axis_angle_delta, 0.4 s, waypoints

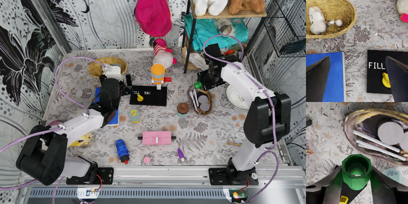R 402 -203 125, 39 -10 -91, -88 -32 -35, 39. L 398 185 158, 97 -2 -25, -2 -100 1, 81. Camera -117 6 852, 50 3 -86, 1 -100 -3

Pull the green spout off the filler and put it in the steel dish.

right position: 2.2 -0.6 -2.9; rotation: 0.69 0.68 -0.26 14.7; gripper: 0.0
left position: 0.0 0.0 0.0; rotation: 0.30 0.53 -0.79 0.3; gripper: 8.1
